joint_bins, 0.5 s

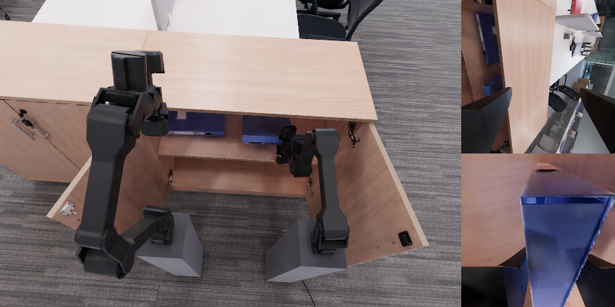R joints 5 161 60 76 -13 92, 492 -161 139, 86 32 -41, -43 0 -90, 33. L joints -6 59 85 -60 -2 -94, 276 230 659, 84 -4 -55, 55 2 84, 78. Camera -169 47 1152, 48 1 -88, 6 -100 2

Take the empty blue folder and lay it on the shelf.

128 132 135 124 128 128 0 128 128 128 128 128 128 236
